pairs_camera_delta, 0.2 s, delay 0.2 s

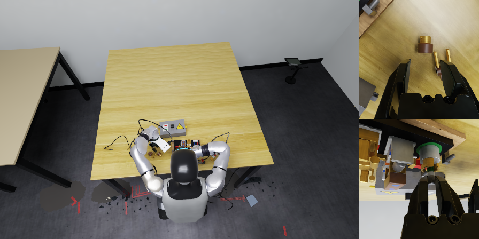R -10 189 1197, -33 -3 94, -86 42 -29, 9. L -136 191 1206, 9 70 71, -69 56 -46, 38. Camera 1181, -1 -53 -85

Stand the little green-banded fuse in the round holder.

R: position x=+0 y=+1 z=+3 rotation rx=+0.0 ry=+0.7 rz=-0.4 grip=+14 | L: position x=+0 y=+0 z=+0 rotation rx=+0.0 ry=+0.1 rz=+0.0 grip=+1
